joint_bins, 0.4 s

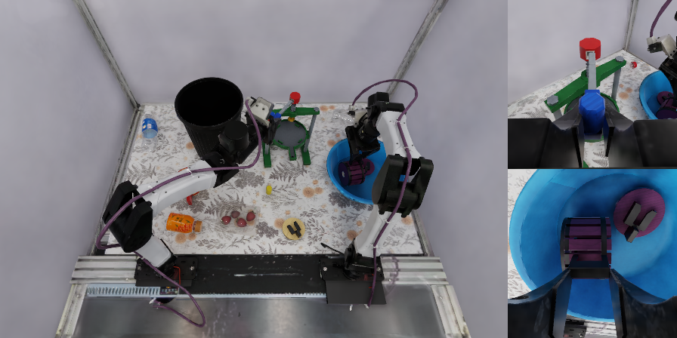R joints -9 109 96 -65 -6 -18, 374 -357 140, 23 6 -97, 18 -98 -1, 42. L joints -47 91 69 25 -10 0, 377 -49 333, 80 -60 5, -60 -80 1, 16. Camera -177 8 961, 51 1 -86, 1 -100 -1

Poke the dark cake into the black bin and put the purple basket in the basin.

128 128 128 128 128 128 0 129 129 134 118 128 127 0
